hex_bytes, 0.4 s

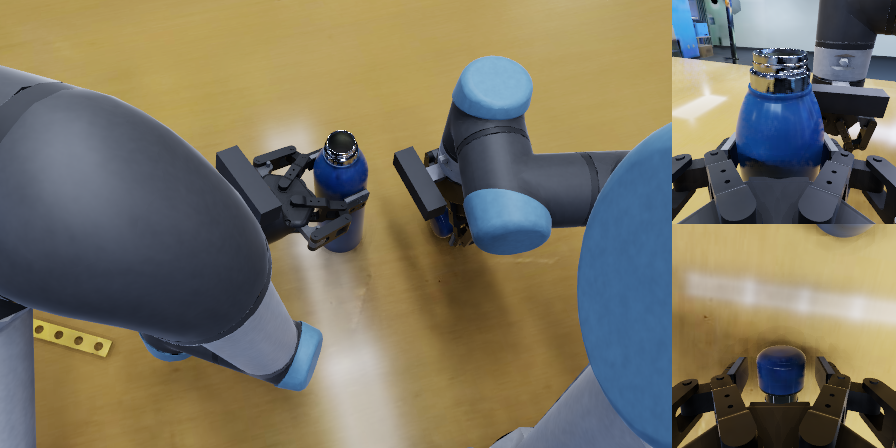R 161 741 388, 0 100 0, -40 0 92, 60. L 7 614 381, 79 24 56, 58 0 -82, 65. Camera 772, 0 89 46, 100 0 0

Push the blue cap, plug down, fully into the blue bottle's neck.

7FE8057F98008037F6C40800800800800800800B43
